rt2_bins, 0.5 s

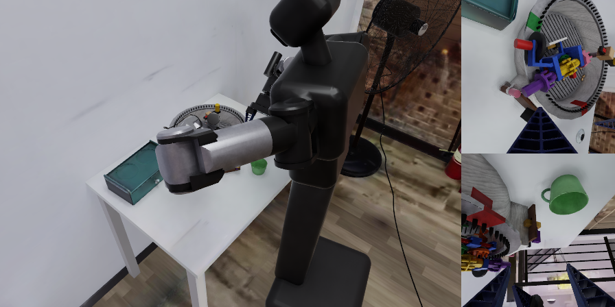R 223 -113 155, 14 68 -72, -98 22 2, 68. L 335 76 182, 37 -54 -76, 3 -81 59, 0. Camera -151 858 1044, 31 -65 -70, -90 -44 1

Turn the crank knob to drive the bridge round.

0 170 114 156 102 131 198 111 128 128 128 128 128 128 255
